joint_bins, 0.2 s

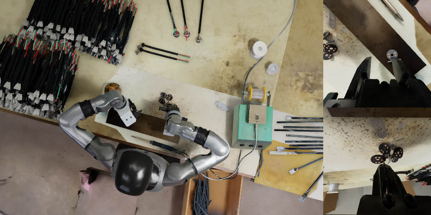R joints -85 -63 68 -38 -28 -4 73, 266 -56 58, 50 15 -86, -8 99 13, 1. L joints -88 84 -74 -26 -29 1 -78, 193 108 51, -18 -31 -93, -71 70 -9, 39. Camera 112 -58 1452, 10 3 -99, 28 -96 0

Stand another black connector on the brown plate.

129 105 123 105 134 109 120 0 116 96 127 131 147 137 126 124
